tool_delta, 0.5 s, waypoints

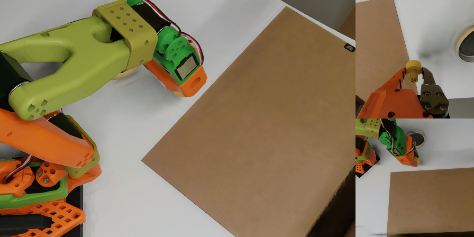R 3 487 295, 21 96 19, -66 0 76, 23. Camera 536, -1 89 45, 100 1 0

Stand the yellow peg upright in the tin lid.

R516594498485501448477
